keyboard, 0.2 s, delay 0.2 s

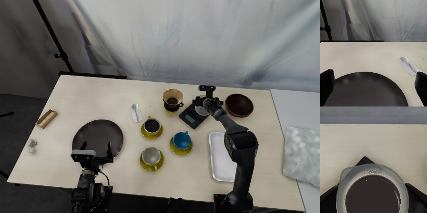R 276 906 652, 9 74 66, 100 -4 -9, 75. L -271 828 345, -2 14 99, 100 6 1, 100. Camera 1023, 1 83 56, 100 -2 0

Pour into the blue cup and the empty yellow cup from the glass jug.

R> f2 x10
